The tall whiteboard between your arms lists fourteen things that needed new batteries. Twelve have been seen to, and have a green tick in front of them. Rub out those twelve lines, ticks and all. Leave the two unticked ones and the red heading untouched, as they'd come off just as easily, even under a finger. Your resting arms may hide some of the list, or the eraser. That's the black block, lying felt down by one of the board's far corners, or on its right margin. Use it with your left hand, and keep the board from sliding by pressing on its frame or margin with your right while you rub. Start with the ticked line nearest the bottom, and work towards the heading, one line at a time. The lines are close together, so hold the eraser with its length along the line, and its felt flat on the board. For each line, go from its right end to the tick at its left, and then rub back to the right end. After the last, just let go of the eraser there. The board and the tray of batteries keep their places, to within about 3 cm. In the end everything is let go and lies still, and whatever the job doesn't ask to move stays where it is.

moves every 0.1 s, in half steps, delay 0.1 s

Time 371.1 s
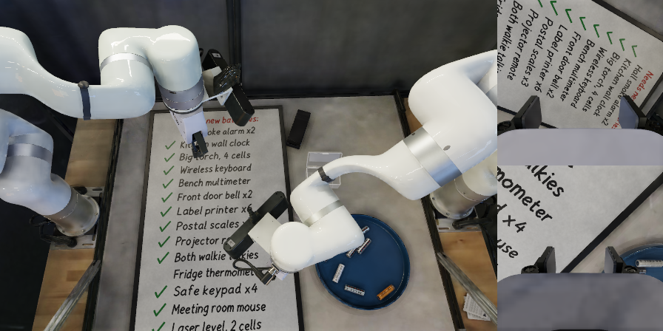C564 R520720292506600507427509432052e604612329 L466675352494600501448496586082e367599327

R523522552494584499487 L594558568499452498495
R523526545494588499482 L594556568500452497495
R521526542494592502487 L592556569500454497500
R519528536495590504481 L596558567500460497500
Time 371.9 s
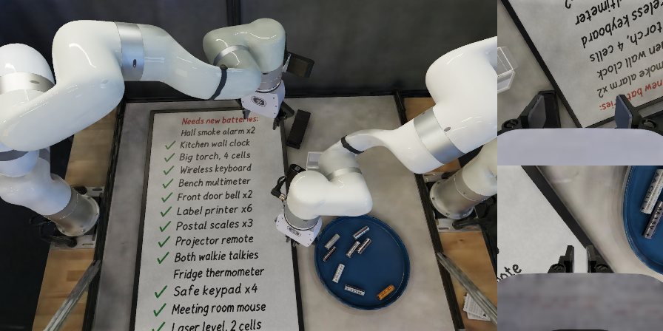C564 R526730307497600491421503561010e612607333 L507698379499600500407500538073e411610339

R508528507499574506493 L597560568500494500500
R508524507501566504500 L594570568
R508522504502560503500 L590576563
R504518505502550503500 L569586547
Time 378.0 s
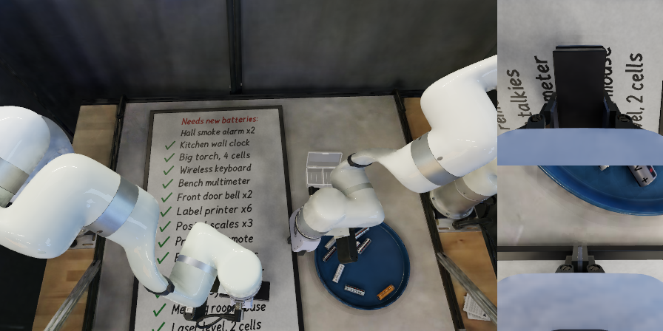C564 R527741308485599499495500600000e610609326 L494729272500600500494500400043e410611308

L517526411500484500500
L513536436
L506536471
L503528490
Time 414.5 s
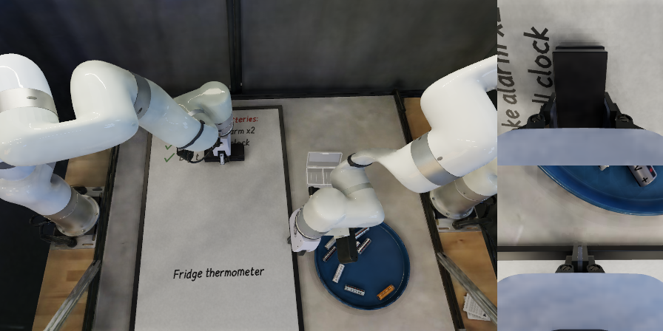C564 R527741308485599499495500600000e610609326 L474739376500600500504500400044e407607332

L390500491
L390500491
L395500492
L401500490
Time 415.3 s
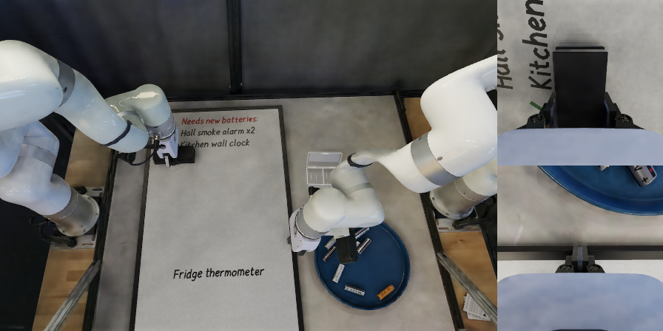C564 R527741308485599499495500600000e610609326 L438739374499600500504500400043e380599335

L544500503
L562500504
L584498506
L595498505
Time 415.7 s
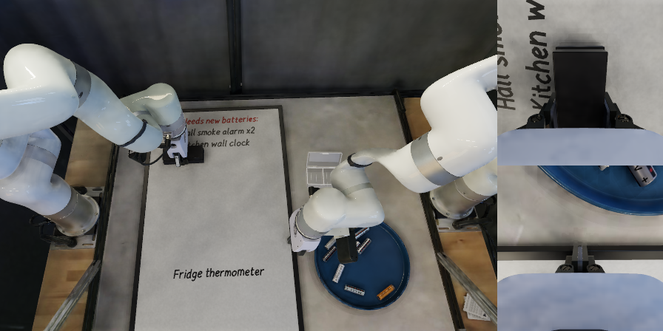C564 R527741308485599499495500600000e610609326 L447739374500600499505499400043e388601334

L606498507
L609500507
L608498505
L604498506
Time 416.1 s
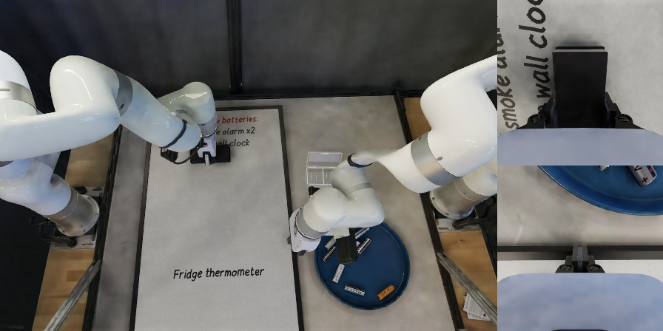C564 R527741308485599499495500600000e610609326 L469739375499600499505499400043e404605332

L589498507
L576498506
L554498506
L535498504
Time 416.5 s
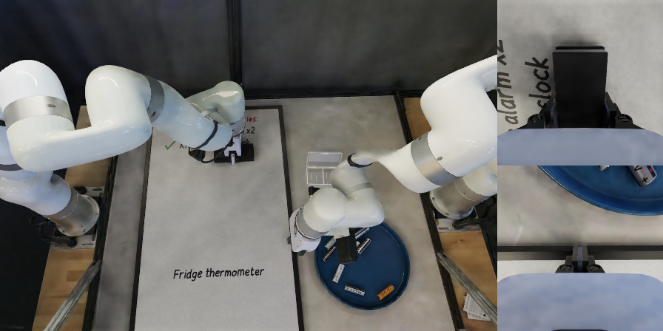C564 R527741308485599499495500600000e610609326 L485739375499600499504499400043e415611331

L516494523
L505490541
L498496556
L498506558
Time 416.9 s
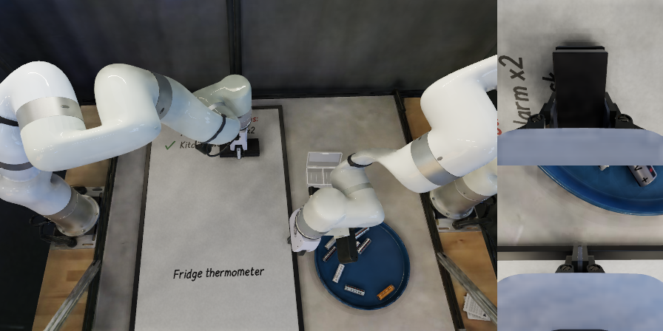C564 R527741308485599499495500600000e610609326 L488738381500600499503499400043e417613332

L480506534
L464500509
L435498496
L412500495
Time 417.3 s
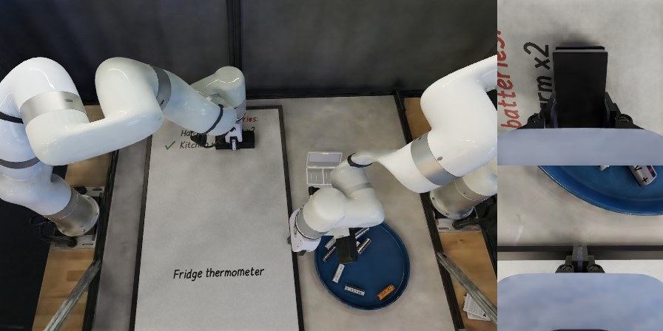C564 R527741308485599499495500600000e610609326 L483739387500600500504500400043e416612334

L396500494
L390500491
L390500491
L390500491
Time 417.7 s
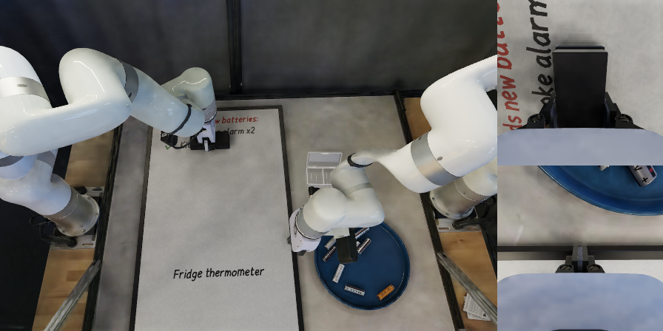C564 R527741308485599499495500600000e610609326 L462739386500600500503500400043e404605335

L395500492
L401500490
L425500493
L446500494
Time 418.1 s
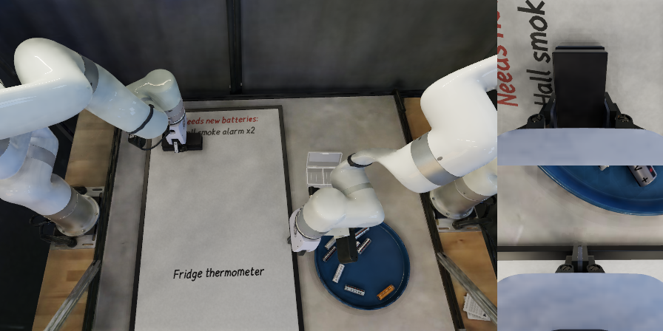C564 R527741308485599499495500600000e610609326 L442739385499600500503500400043e390601335

L485498496
L513500498
L544500503
L562500504
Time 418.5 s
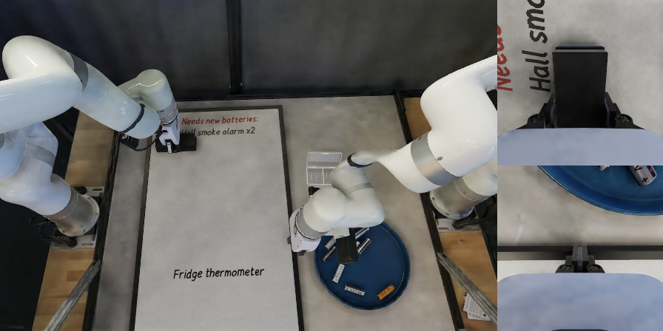C564 R527741308485599499495500600000e610609326 L440739384500600499505499400043e388601336

L584498506
L595498505
L606498507
L609498507
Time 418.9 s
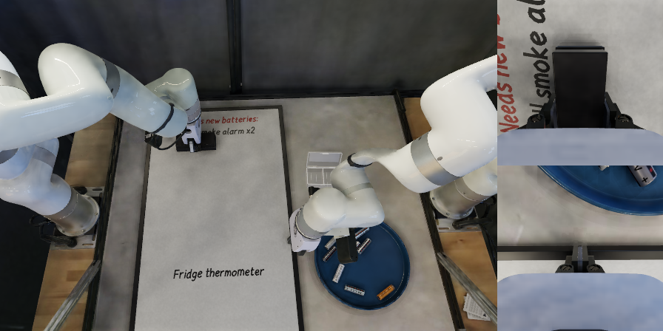C564 R527741308485599499495500600000e610609326 L457739385499600499505499400043e400604335

L607498508
L604498506
L589498507
L576498506
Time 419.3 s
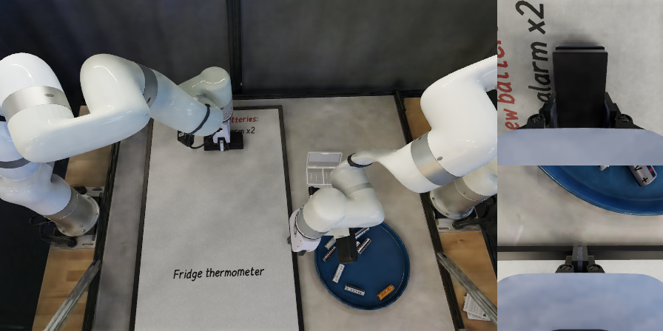C564 R527741308485599499495500600000e610609326 L478739386499600499504499400043e413610334

L554498506
L535498504
L517500503
L506502501
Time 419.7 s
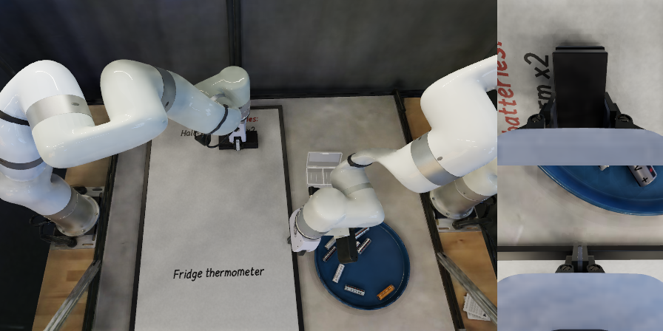C564 R527741308485599499495500600000e610609326 L488739387499600499504499400043e419614334

hold
hold
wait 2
L500500500500498500523
L500500500500498500523
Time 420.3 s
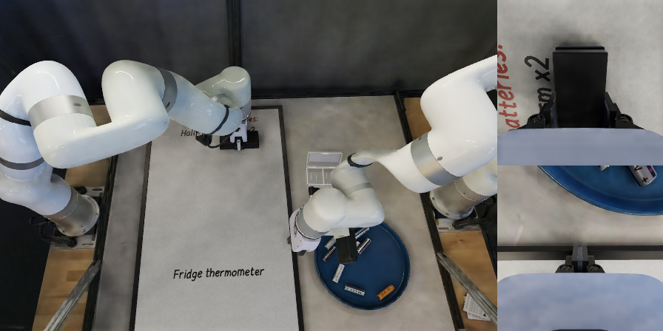C564 R527741308485599499495500600000e610609326 L488740387500600499504499400046e419615334

L500500500500500500516
hold
hold
hold
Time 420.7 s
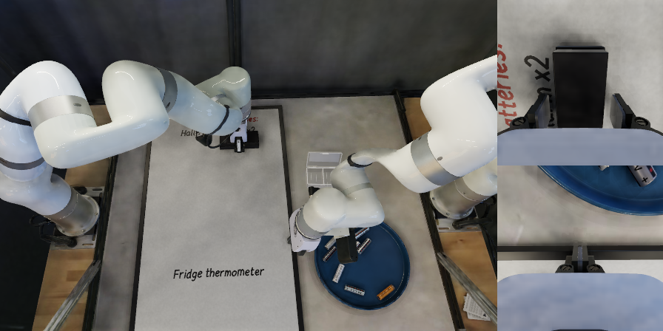C564 R527741308485599499495500600000e610609327 L488740387500600499505499400066e419614334

hold
R501492502 L500488500
R501482502 L500476500
R503458500 L500446500
R506438501 L498424501
R518436501 L482418503
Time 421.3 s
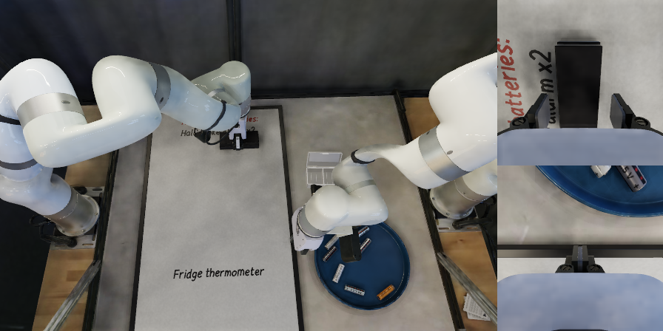C564 R528736308486599499495500600000e614607328 L487732386498600499505499400066e415612333

R534444502 L464424502
R532464504 L466450498
R520478503 L477470499
R510490503 L486490498
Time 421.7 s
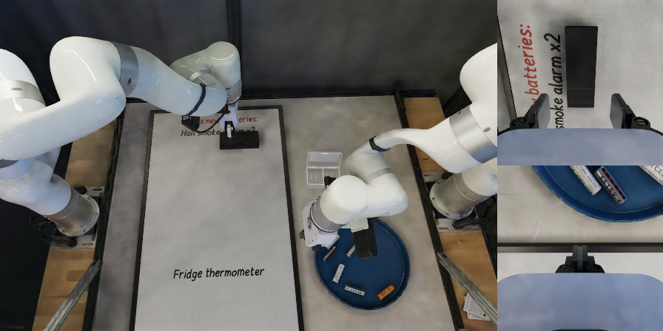C564 R534726308486599499495500600000e624603333 L482719387500600500505500400066e405605333

R501496502 L497496500
hold
hold
hold
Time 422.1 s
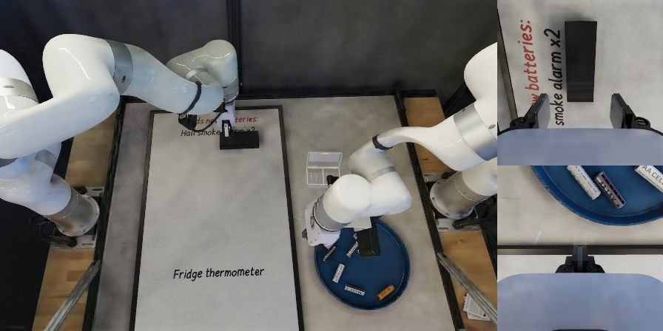C564 R535726308486599499495500600000e625602334 L481718386500600499505499400066e403605333

hold
hold
hold
hold
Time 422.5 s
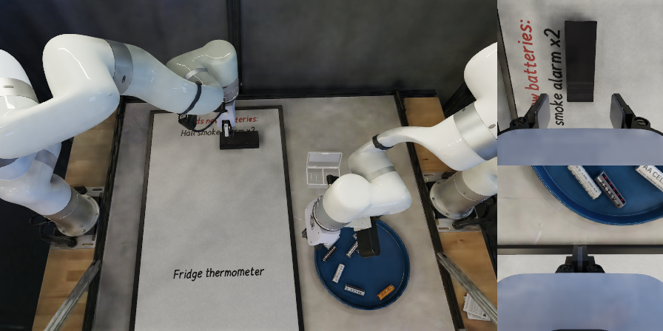C564 R535725308486599499495500600000e625602334 L481718386500600499505499400066e403605333

hold
hold
hold
hold
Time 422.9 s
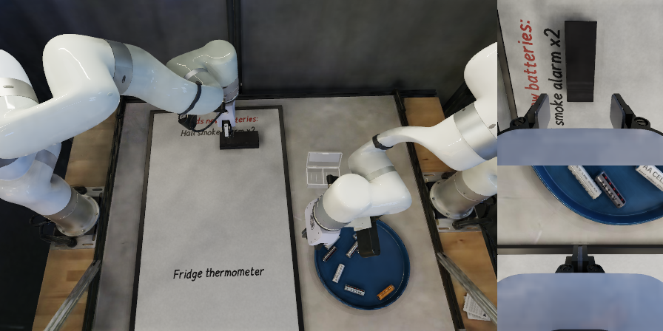C564 R535725308486599499495500600000e625602334 L481718386500600499505499400066e403605333

hold
hold
hold
hold
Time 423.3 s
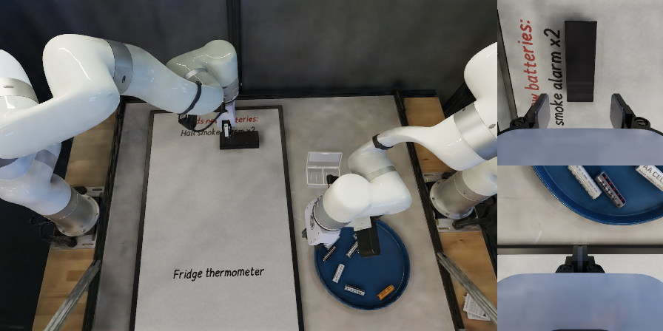C564 R535725308486599499495500600000e625602334 L481718386500600499505499400066e403605333

done
